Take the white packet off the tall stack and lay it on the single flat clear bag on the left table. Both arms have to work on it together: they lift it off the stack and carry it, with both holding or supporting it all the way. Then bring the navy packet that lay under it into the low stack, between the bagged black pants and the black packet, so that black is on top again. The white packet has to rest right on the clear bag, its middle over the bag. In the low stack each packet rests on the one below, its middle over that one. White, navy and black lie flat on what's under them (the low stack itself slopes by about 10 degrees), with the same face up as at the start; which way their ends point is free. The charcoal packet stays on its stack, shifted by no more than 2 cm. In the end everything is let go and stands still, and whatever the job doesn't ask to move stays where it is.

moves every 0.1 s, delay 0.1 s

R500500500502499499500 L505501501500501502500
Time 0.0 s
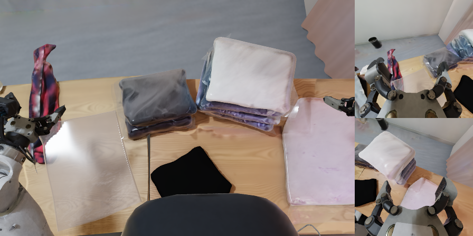C573 R609679324467557575592501540121e618682209 L410674317522526594597499478120e427703201

R501500500504499498500 L510501502500502504500
R501501500507498497500 L522502505501504507493
R501502500510497495500e494508487 L530504508501505510493
R502503500512497495500e492510485 L537505509501506512489
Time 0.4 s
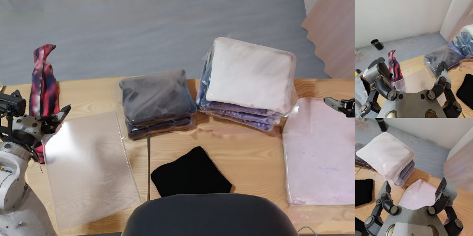C573 R609678324467550580590491542121e616684207 L416676319522527594596509474114e428703201

R502504499512496494500 L539505509502507512493
R501504499510497495500 L534504506502506510500
R501502500510497496500 L533505506501506510493
R502501500512497495500 L536505508501507512493e493499500
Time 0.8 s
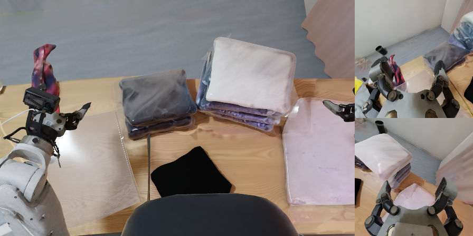C573 R610679324467540586586476545121e612689202 L429678322524529593591526468106e430703201

R503502500510498496500 L533504507501506510500e491498501
R502503500510497496500e498501487 L532504507501506510493
R502502501512497495500e501498486 L535504508501506512494
R502507499508497495500 L532503508501506510500
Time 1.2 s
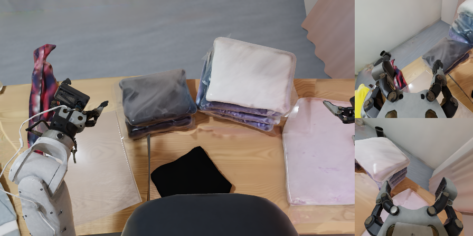C573 R611679325466527590582462543121e609692200 L441680325526532591583541462096e428703202

R500507501508497495500 L533503508501506510493
R500504504509496493500e504496494 L535504509501506512493
R499503504508496495500e512488492 L533503507502506510495e491497511
R498507505505495492492 L532503507502506510493e491497513
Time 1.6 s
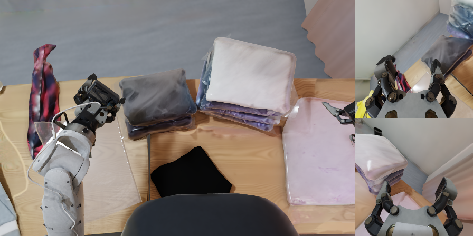C573 R610679326463518591576449541121e609691198 L454681328528534590573553457089e427702206

R495510508505494490492 L534505508501507513493
R495506509505495492494e518482500 L532503507501506511500
R494505510505495491492e522476501 L532504507501506511493
R492510511504494488493 L535506507501506512494
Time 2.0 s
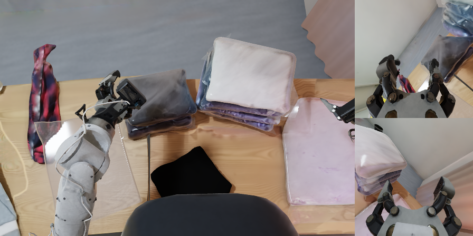C573 R608681330458516589563435542110e615685198 L467683331529538588557567453079e425701213

R493510510503494490495 L532505506501505510500
R494506510503495491492 L533505503501505509500
R494505512504495489493e513483512 L535507501501506510500
R493506511504494490495e512484512 L535507500501506510500
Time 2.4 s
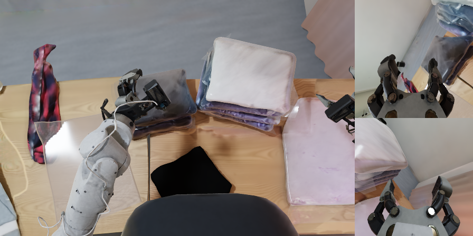C573 R605684335453518587549424542101e620679202 L480686332529540587544575450077e427700219

R493507511504494490492 L534508498501505510500
R494506512505495490493 L537509496501505510500
R493505511504494490495 L538510495500505509500
R494505511504494490492 L537509495501505509500
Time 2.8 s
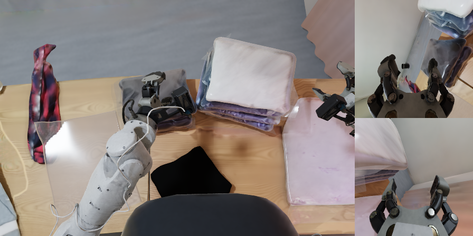C573 R602686339449520583534415541093e623675207 L493690331529543586530581449077e430699224

R494504512505495489493 L537509495501505510500e508495516
R494505512505495490500 L537510494501505510500e509495517
R493504512505494490493 L537509495501505510500
R494504512504494490493 L538509495501505509500
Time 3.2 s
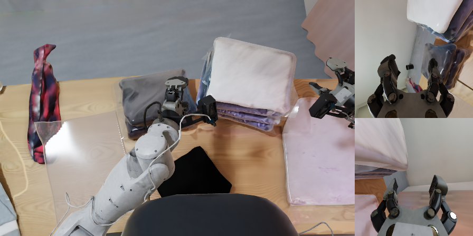C573 R600688343445522581519409537086e624673213 L506693329528545585517584449077e435698228

R494503512504494490495 L537509495501505509500
R495504511504494490494 L537510495501505510500
R495505509504493491495 L537510495501505510500
R495505508503493491500 L536509495501505510500
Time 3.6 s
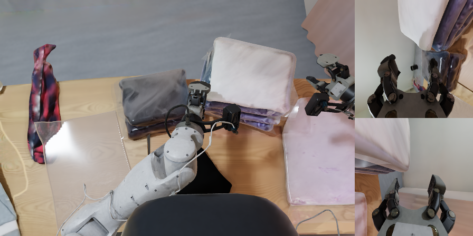C573 R597690347441526577502406533078e623671219 L520697327527548584502586450077e442696233

R495506507501492491500 L533508495501505509500
R496506505500491492500 L530507496501504508500e514490515
R497505504500492493500 L524506497501503507500e512490514
R499502503500496496500 L514502499501502504500
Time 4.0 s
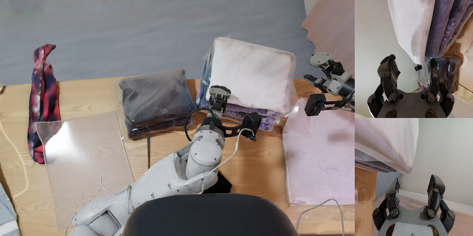C573 R596693348436533569487406532078e622670226 L531701325526550583490587451077e448693237

R498505502499493495500 L510502498501501503500
R496510501498488491500 L511503498501501503500
R498505503499492494500 L510502498
R498502503499493495500 L504500500e499495507
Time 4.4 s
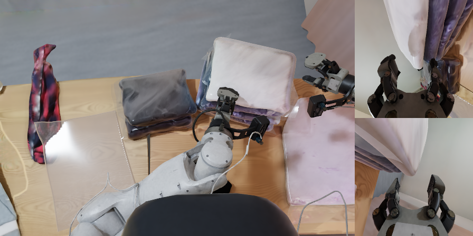C573 R594696349431541560473409532078e620668234 L535702324526550583486586452077e451691240

R498507501498491493500 Le496495508
R497507502499491493500
R499502502500495497500
R499503501499495497500
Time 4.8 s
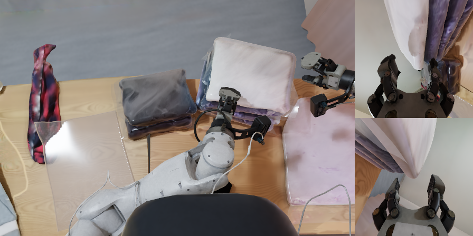C573 R593699349429547552464412530078e618666239 L535701324526550583486587452077e450691241

R499506501499493495500
R497504502499493495500
R498502502499495496500
R499502501499496497500
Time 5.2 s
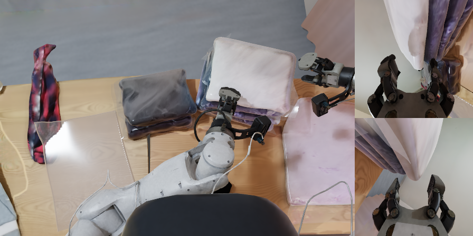C573 R593701349428553544456415528078e616664244 L535701324526550583486587452077e450691241

R499502501
hold
Re503496499
Re503496498
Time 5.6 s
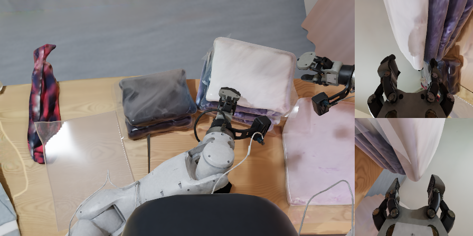C573 R592701349427553543454415528078e615663246 L535701324526550583486587452077e450691241

R503501499
hold
hold
hold
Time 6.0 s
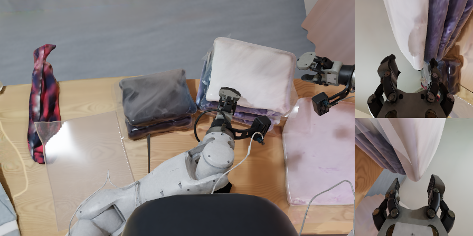C573 R593701349427554543454416528078e615662246 L535701324526550583486587452077e450691241

hold
hold
hold
R495503503 L501503505
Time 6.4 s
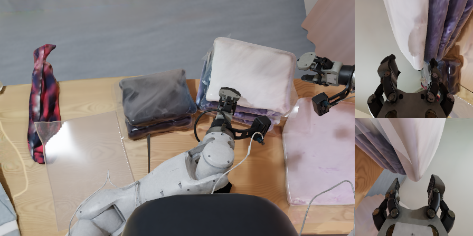C573 R593701349427554543454416528078e615662246 L535701324526550583486587452077e450690241

R491506505 L501505510
R484509508500500500500 L502507516
R482510509 L503508519
R484509507 L502507518
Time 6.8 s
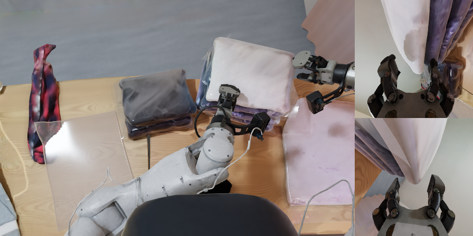C573 R588704352428554544454416528078e613663248 L536705330526550583486587452077e451689243

R488508506 L502505514
R491505505 L503502510
R492503504e500499501 L503501508
R498505501500501500484e502499498 L501504503499500500483e498496505
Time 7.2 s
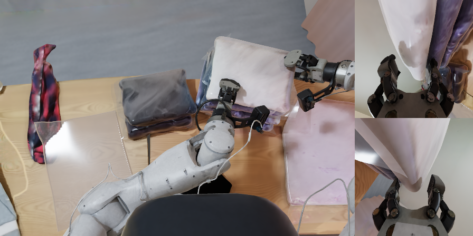C573 R585706354428554544454416528078e611664249 L537706334525550583486587452077e452687245

R502507497500500500484 L499506497499500500483e495499503
R501506496500499500460 L499506496500501500460
R500505497500499500460 L499504497501500500460
R499502498500500500460 L500501498500500500460
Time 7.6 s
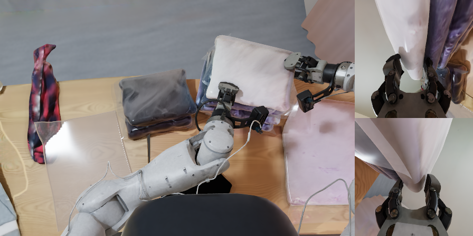C573 R586707354428553544454415527059e612664249 L537708333526550583486587452056e451687246

R499500498499500500460 L500499498500500500460
R499491498499500500460 L500490499500500500460
R499482499 L501481499
R500478500 L501477500
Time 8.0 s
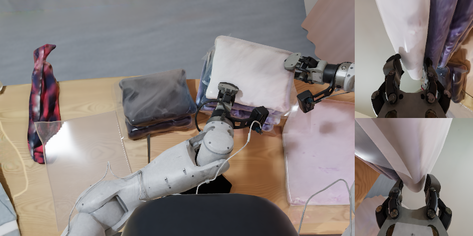C573 R586705353428554544454416529058e613663248 L536705333525551583486586452055e451686246

R500478501 L502478500
R500487501 L502487500
R499493501 L501493500
R499497500 L501497500
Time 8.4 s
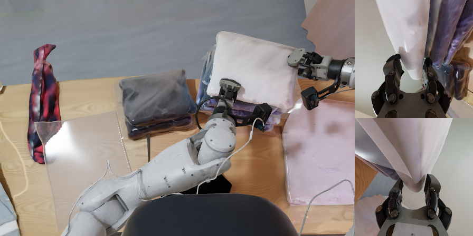C573 R586700353428554544454416529058e614662248 L536701333525550583486587452055e452686247

R499497500 L501497500
R499498500 L501497500
R499498501 L501497500
L501498500
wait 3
R495500496 L497499496
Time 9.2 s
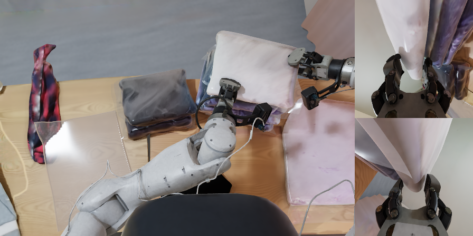C573 R586699353428554544454416528058e615662246 L536700333525550583486587452055e451686247

R492500492 L493499492
R483501482 L484502483
R476501475 L477502475
R482502481 L484503482
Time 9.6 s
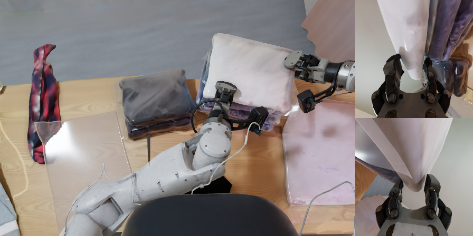C573 R580699348428553545455415528058e618663241 L530699327525549583486587453054e447689244

R483503480 L485504482
R478502476 L479503477
R474502473 L476503474
R473503475 L475504476
